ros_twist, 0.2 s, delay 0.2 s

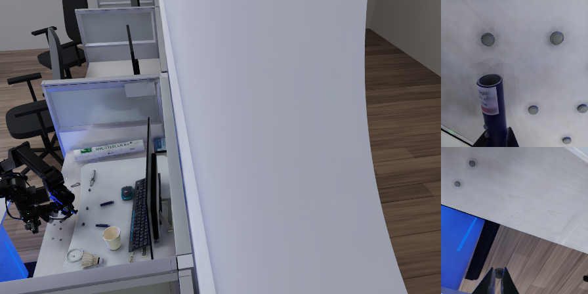R 289 -208 155, -1 1 -100, 37 -93 -1, 7. L 358 -27 40, 3 8 -100, -74 67 3, 12. Camera 874 -1278 1305, 13 79 -60, 99 -16 0

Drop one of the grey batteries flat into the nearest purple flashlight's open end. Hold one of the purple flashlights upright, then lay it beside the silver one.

right_twist: {linear: {x: 0.000, y: 0.000, z: 0.000}, angular: {x: 0.00, y: 0.00, z: 0.00}}
right_gripper: {position: 0.000}
left_twist: {linear: {x: -0.001, y: 0.001, z: 0.005}, angular: {x: -0.15, y: -0.14, z: 0.22}}
left_gripper: {position: 0.000}
